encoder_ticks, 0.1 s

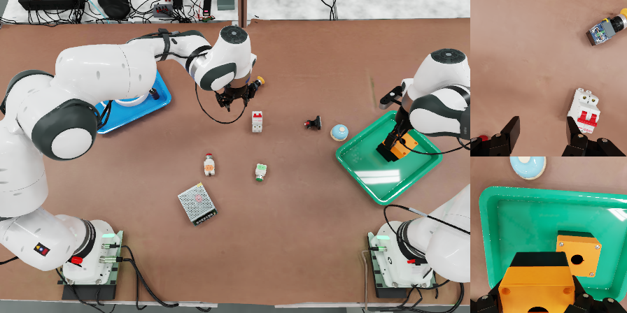R joints 50 -27 -48 -157 -28 123 -15, 314 -511 156, -18 -10 -98, 65 -75 -4, 73. L joints -32 34 -19 -94 12 126 -73, 464 24 140, -2 -1 -100, 31 -95 0, 60. Camera -76 2 1064, 35 3 -94, 1 -100 -3
2612,1743,1503,260,1732,3449,1881,73,1684,2439,1837,984,2185,3480,1218,60

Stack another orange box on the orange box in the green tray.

2633,1839,1451,308,1737,3481,1854,33,1640,2537,1838,1100,2228,3458,1275,60
